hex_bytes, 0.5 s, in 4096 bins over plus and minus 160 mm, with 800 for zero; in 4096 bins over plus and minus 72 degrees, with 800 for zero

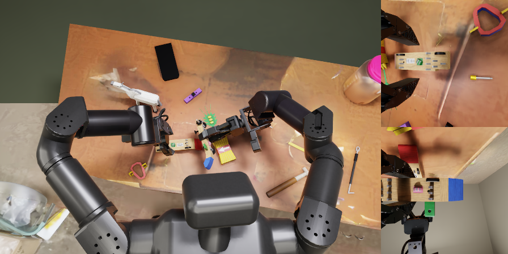R 61 1190 357, -91 31 -28, -32 -95 1, 46. L -68 1245 356, 26 97 3, -10 -1 100, 70. Camera 1315, 1 95 32, 100 -1 0

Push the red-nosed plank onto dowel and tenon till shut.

800800800800800800FFF83880A8BC7FC7FE7FF4F3
